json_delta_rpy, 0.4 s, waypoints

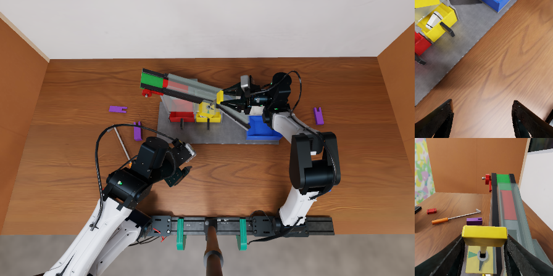R 419 -40 234, 2 100 -1, 100 -2 1, 39. L 204 93 200, 39 -47 -79, -78 -63 0, 58. Camera 49 9 891, 32 1 -95, 0 -100 -1

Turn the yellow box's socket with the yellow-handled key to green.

{"right": {"position": {"x": 0.1, "y": 1.8, "z": -7.4}, "rotation": {"roll": -0.2, "pitch": 0.5, "yaw": 0.0}, "grip": 0.00}, "left": {"position": {"x": 0.5, "y": 0.0, "z": 0.0}, "rotation": {"roll": 0.0, "pitch": -0.2, "yaw": 0.3}, "grip": 0.61}}
